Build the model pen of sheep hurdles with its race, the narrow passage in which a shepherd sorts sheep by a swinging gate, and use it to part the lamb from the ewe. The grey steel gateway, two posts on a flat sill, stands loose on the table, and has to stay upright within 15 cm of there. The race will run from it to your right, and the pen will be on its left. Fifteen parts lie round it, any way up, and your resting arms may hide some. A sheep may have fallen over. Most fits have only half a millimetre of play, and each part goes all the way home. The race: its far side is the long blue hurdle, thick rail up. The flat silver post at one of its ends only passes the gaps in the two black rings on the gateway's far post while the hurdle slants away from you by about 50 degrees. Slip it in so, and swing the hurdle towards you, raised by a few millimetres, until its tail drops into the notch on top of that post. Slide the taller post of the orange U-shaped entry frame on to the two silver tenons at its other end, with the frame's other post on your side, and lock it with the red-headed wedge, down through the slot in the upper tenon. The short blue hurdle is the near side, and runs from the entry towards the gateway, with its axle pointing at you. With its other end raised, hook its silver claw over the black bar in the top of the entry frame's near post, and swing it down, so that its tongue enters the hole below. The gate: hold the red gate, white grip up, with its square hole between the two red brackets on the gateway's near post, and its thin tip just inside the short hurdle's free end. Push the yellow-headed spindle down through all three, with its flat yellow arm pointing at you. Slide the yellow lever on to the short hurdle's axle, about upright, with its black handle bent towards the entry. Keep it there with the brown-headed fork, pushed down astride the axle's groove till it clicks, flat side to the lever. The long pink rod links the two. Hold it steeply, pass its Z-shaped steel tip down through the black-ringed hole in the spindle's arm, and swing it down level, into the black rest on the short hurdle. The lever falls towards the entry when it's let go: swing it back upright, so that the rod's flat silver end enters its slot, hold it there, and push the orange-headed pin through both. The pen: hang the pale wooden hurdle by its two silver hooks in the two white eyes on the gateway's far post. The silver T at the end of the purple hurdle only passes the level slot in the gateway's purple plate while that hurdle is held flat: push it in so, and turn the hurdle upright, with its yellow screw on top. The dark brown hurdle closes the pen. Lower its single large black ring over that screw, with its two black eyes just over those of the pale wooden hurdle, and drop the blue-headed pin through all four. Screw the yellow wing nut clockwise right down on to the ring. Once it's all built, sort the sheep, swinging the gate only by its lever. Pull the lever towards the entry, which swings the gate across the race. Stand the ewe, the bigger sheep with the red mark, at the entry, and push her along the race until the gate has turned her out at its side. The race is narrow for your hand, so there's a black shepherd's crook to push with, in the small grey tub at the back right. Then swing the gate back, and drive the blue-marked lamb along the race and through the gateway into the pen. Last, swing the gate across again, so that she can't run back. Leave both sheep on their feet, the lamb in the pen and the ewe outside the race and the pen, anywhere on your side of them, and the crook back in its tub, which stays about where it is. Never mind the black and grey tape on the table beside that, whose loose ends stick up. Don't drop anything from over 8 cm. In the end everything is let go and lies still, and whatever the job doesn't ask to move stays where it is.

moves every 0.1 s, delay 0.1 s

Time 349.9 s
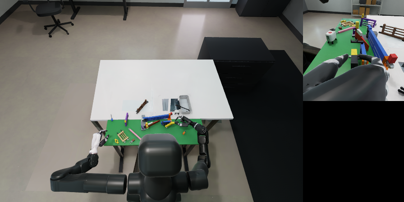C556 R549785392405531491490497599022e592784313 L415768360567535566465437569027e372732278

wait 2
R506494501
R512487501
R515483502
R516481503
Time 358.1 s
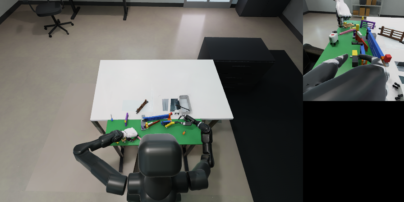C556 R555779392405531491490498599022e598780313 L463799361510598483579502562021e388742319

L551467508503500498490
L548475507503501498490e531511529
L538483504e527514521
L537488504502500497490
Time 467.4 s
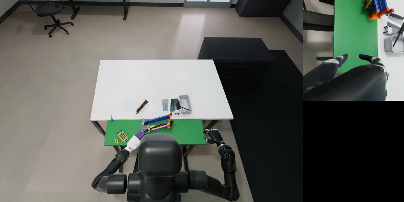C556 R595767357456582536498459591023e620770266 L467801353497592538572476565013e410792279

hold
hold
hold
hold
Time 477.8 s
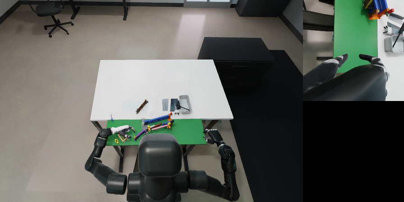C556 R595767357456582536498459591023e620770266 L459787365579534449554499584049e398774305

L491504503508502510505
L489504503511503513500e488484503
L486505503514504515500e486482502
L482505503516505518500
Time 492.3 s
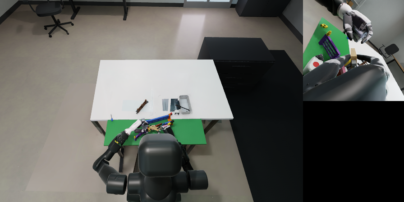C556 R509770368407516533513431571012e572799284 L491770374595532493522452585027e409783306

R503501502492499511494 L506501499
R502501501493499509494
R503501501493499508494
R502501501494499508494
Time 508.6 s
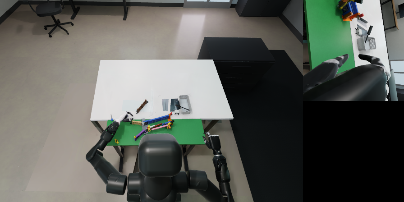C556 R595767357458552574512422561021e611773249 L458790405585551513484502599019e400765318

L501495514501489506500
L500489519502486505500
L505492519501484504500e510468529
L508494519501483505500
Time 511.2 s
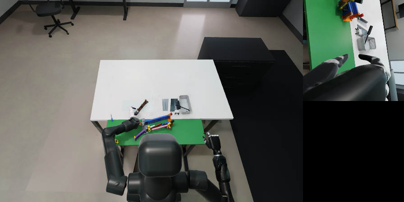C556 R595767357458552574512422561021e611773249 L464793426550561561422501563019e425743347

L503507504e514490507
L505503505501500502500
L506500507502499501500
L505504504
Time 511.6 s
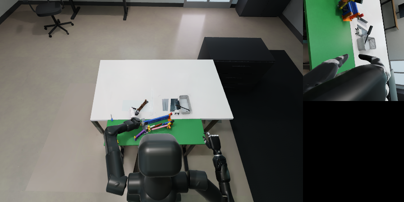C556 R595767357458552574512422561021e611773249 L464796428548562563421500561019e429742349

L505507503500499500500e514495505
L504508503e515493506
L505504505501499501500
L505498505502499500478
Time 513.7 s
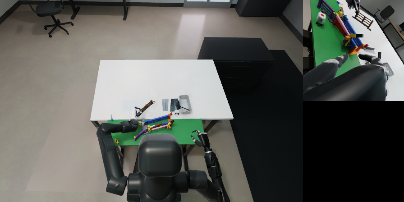C556 R572767359425534557530442575021e606781257 L476780418572544553439506579011e420729348

R450494509495489525500 L510476465506519485494
R450493509495489524500 L509481464506519485494e464518476
R450493508495489525500 L510483465507520485494e467526474
R449494508495489525500 L508489466506519484494
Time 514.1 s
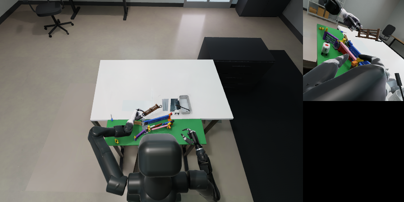C556 R553765362410511543535460584021e596790265 L484769404592523531467505594011e408730341

R450495508494489525500 L507494466505518485494
R452495508495490524500 L511494466506519485494e486534480
R455494507495490523500 L514494466507519485494e491540480
R462494507496493518500 L512500468505517485494
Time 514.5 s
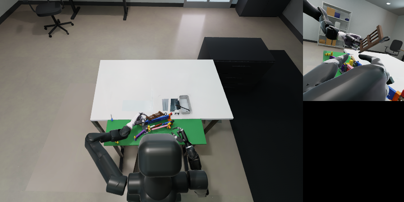C556 R536765364406484530533478592021e583797272 L490764390600501503497499600011e402740334

R469493507498495513500 L512506468504517487494
R476493506499497507500e486504513 L513506474504515489494e506548480
R481493506500499503500e493502512 L509507480503511490494e509548479
R488494503 L507513484501508492494
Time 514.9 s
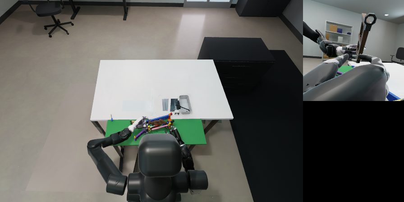C556 R525763366408471526530487594021e573800276 L496763379597485479520489597011e402755328

R495496501 L507514485501507494494
R498498501 L504509492501504496494
L501502498e504512493
hold
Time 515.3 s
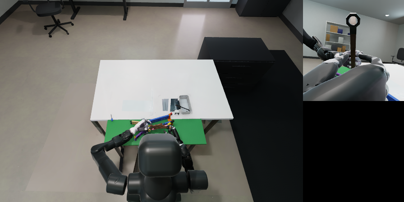C556 R523762367408471525530486594021e573800277 L498767374593479470527487595011e406765324

hold
hold
hold
hold
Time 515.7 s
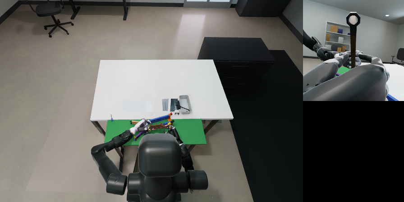C556 R523762367408471525530486594021e573800278 L498767375593478471527486595011e406766324

hold
R498499500
R495499501
R493497501
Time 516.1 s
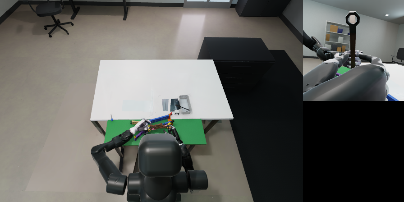C556 R522762367408471525530486594021e572800278 L498766375593478471527486595011e406766323

R492497502
R493497502
R493497502e503499506
R493497502e504499506
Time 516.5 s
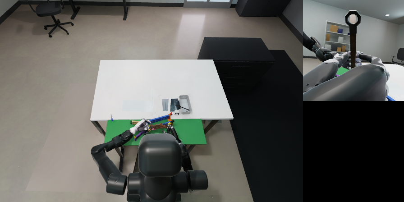C556 R520761368408471525530486594021e571800279 L498766375593478471527486595011e406766323

R492497501
R494498501
R493497501
R493497501501499500500
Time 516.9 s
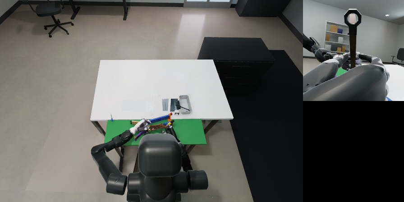C556 R517761368408471525530486594021e571800281 L498766375593478471527486595011e406766323

R493497501
R496498501501499500476
R498499501500500500476e504499503
R500500500500500500494
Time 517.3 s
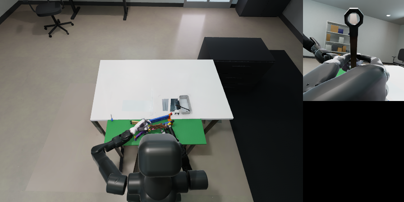C556 R515760369407471524529485595012e570800283 L498766375593478471527486595011e406766323

R499499499501499501494
R500499499500499501494
hold
hold
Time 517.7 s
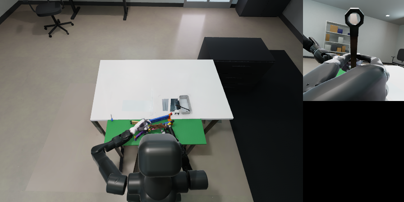C556 R515760369408471525530485594012e570800283 L497767375593479471526486595011e406766323

hold
hold
L500500500500500500520
L500500500500500500520
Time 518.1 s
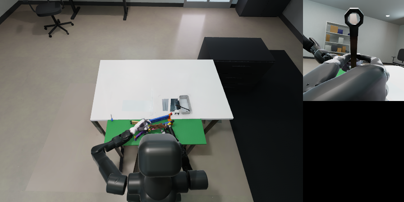C556 R515760369408471524530486594012e570800283 L497766375593479471526486595011e406766323

L500500500500500500511
hold
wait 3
L492502502
L486503504
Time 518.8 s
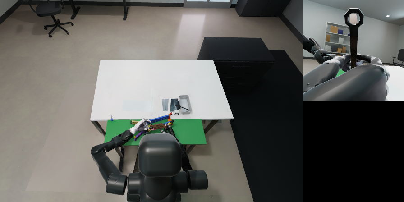C556 R515760369408470524529486595012e571800283 L497767375593479470527485595019e406766323

L484504507
L487503506e498512487
L490502504e500514486
L491504503
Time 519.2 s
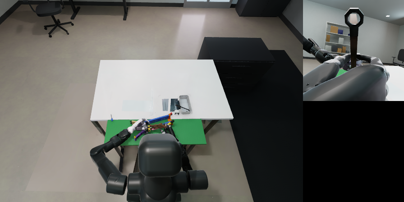C556 R515760369408470524529486595012e571800283 L493767376593479469528485595019e405767321

L492506502
L492504503
L492503504e503513489
L492502504499499500500e505516487
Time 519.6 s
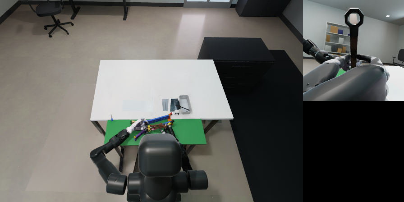C556 R515760369408470524529486595012e571800283 L490768377593480469528485595019e405770319

L494503503
L498504499
L499502500
hold
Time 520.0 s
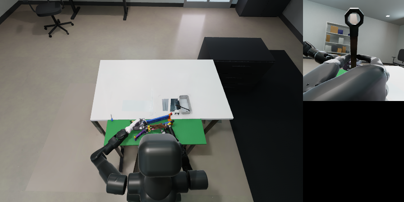C556 R515760369408470524529486595012e571800283 L488769377593479471527486595019e405773316

Le502504497
L490499498500497499500
L481499495500493498500
R487497501503497498494 L465501491500489497500
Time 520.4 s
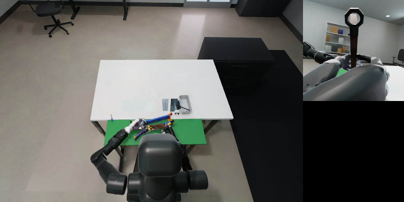C556 R515760369408470524529486595012e571800283 L487768378593478471526486596019e406774315

R474493503506494496494 L452502489500485497500e482512453
R456488503511490493494 L442505488500482497500e482515443
R445483502514488492494 L438508485499481496500
R437482498517486491494 L437511483498481496500
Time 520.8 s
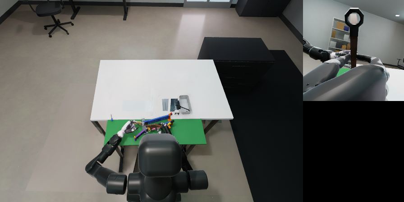C556 R504758369404476514520475595012e569799291 L469766374596473491505482598020e399778298

R434482494519485489494 L437508483498481497500e490507442
R434486489520484487494 L437506484498481496500e498509443
R436487485521484487494 L438507483498480495500
R441492482521485486494 L440509483498481495500
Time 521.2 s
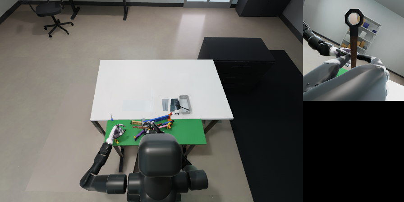C556 R480754366401492491496451587012e562795308 L445767369593468515478482596020e395780279

R445496480521485486494 L438509484498481495500e507505456
R452502480522486486494 L446506487498483497500e512509463
R457506481522486485494 L456506488498485496500
R463511482522487485494 L470506490499490496500
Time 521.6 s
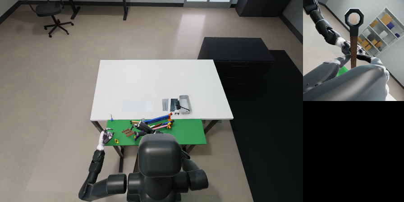C556 R462754359404513475473434570012e557788321 L425767364586463534457483589020e396781265

R468513483522487485494 L475504493499492497500
R474517486522488484494 L485503497499495499500e515512491
R478519490522489484494 L493502498e519515495
R483521494522489484494 L499501499
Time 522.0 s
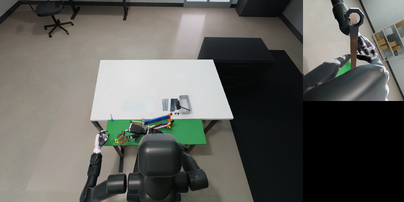C556 R449762352417545468445425538012e552778333 L416768361581461544448486584020e399783260

R487523497522489484494e494463532
R493523503523490484494e497458533 Le514511500
R498523509525490483494 Le517513501
R504520518524492483494
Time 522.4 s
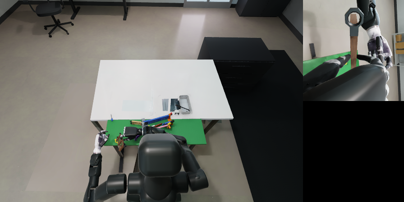C556 R444772349434570473426433507012e549766344 L415769361581461545447486584020e404786259

R506517520523492483494
R508511524523492483494e494448524 Le514510503
R510506527522493484494e493443524 Le517512503
R514501536524493483494
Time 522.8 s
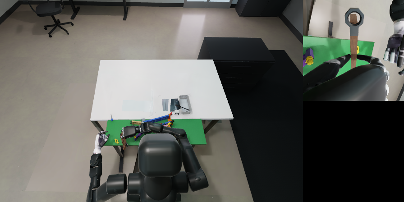C556 R446780356454588491414453480012e547751352 L416769361581461545447487584020e407789259

R517500540525494483494
R518502542524495483494
R518502540522494484494e483441506 Le513508504
R516503536519496486494 Le514509504
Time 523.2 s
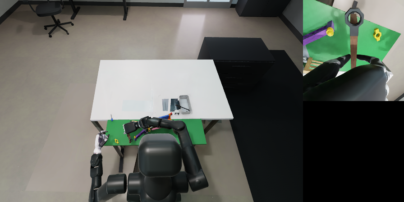C556 R453783370473595515409481462012e543732357 L416769361581461545447487584020e410791260

R512503531516498489494
R505509516508499495494
R505518508503500497494e491497498
R505515505e494497499
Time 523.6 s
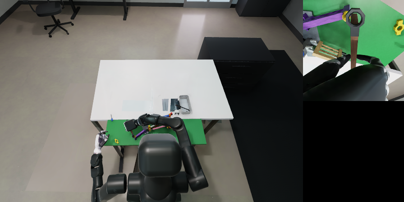C556 R455784377482594529410496457012e539723357 L416769361580460545447487584020e412792260

R505508504502500497494 Le506504502
R500500503 Le505503502
R499498502
R499499502
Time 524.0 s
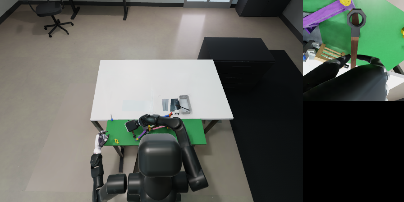C556 R457789378484594530410499457012e537722357 L416769361580461545447487584020e414793261

R500500502
hold
hold
hold
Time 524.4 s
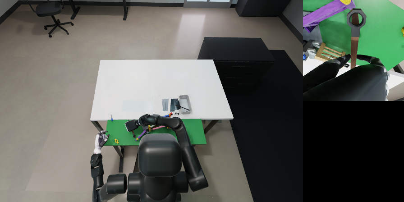C556 R457788379484594531409499458012e538721357 L416769361580461545447487584020e414793261

R499490501501502501494
R499480502501503502494
R498473500501502503494
R499472503502502502494e501471499
R501476504501501502494e499471498
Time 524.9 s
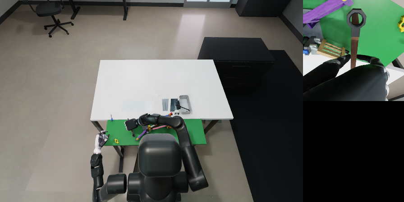C556 R457782379483593532408497460012e539718357 L416769361580461545447487584020e414793261

R503478508503500501494
R506485514
R509491518501501501494
R508497513
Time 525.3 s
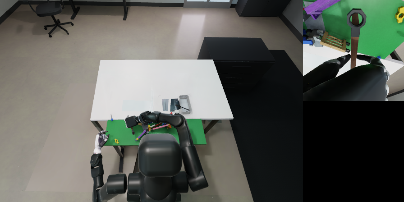C556 R457775382481592534408496461012e539710357 L416769361580461545447487584020e414793261

R508497512501501501494e498490498
R507497511e496488498
R507495514
R503494510501501500494
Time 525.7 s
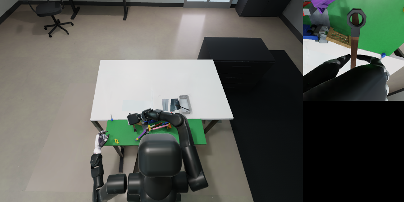C556 R460774388480591535408495462012e539708356 L416769361580461545447487584020e414793261

R503497505
R503498504
R503498506500500501494e495492498
R503498507e494492497
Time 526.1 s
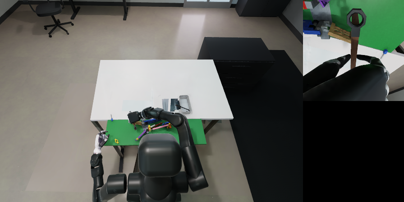C556 R461773390480591536407494463012e539707356 L416769361580461545447487584020e414793261

R504497508
R501497504
hold
hold
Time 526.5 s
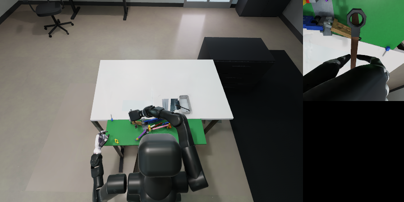C556 R463771393480590537407494463012e538705356 L416769361580461545447487584020e414793261

R500501498
R500501498
hold
hold
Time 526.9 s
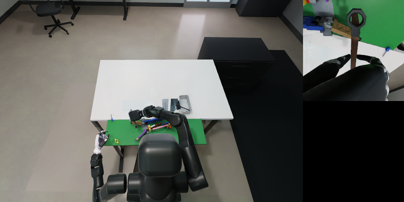C556 R463772393480591537407494463012e538705356 L416769361580461545447487584020e414793261

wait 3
L507502500500504504500
L513504500500508508500
L519506500500511511500
L523508501499512514500
L529510500499515517500
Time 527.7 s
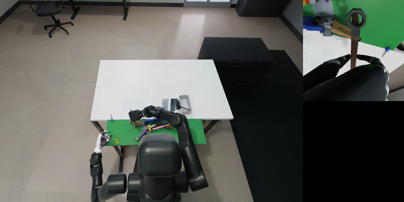C556 R463772393480591537407494463012e538705356 L421770360587468537456483588020e412792262

L533510500499518519500e487493518
L535510501499519520500e487493523
L535508502499519519500
L536509501499520520500
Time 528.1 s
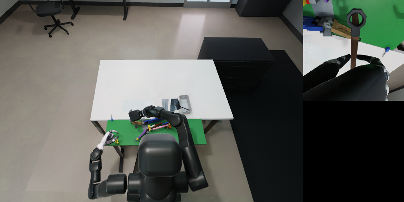C556 R463772393480591537407494463012e538705356 L434775360599493515483477596020e407790268

L536509501500520521500
L536508502500519521500
L536507502500519520500
L534506502500519519500
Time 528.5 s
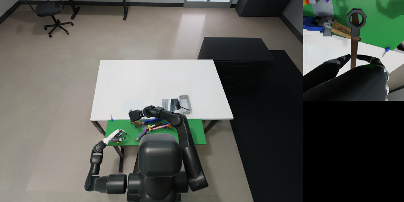C556 R463772393480591537407494463012e538705356 L450782360596524486519481596020e400784280

L532506502501518518500
L527503503501515514500
L524501502501512511500
L517505501501507507500
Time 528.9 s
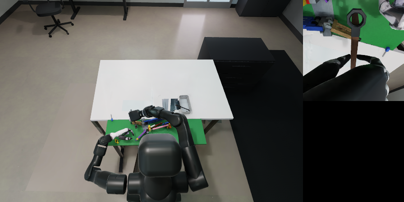C556 R463772393480591537407494463012e538705356 L461786360583544465543490590020e399781293

L513508499501503503500
L507507499
L504504498
hold
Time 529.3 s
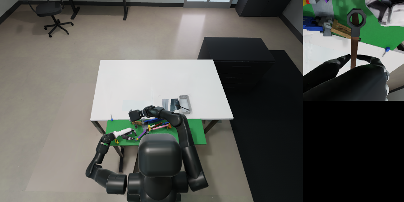C556 R463772393480591537407494463012e538705356 L465787360579548462548491587020e400780296

hold
hold
hold
hold
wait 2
